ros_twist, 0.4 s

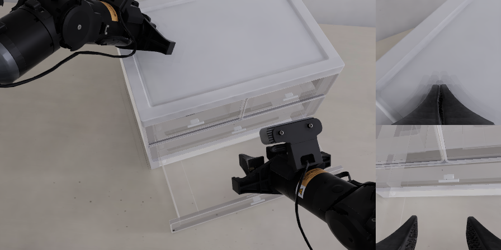R 258 -114 147, 60 42 -68, 42 -89 -18, 46. L 437 88 243, 63 -32 -71, -45 -89 0, 0. Camera 7 -19 697, 48 4 -88, 9 -100 0

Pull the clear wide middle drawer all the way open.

right_twist: {linear: {x: 0.044, y: 0.013, z: -0.006}, angular: {x: -0.31, y: -0.07, z: -0.01}}
right_gripper: {position: 0.046}
left_twist: {linear: {x: 0.000, y: 0.000, z: 0.000}, angular: {x: 0.00, y: 0.00, z: 0.00}}
left_gripper: {position: 0.000}
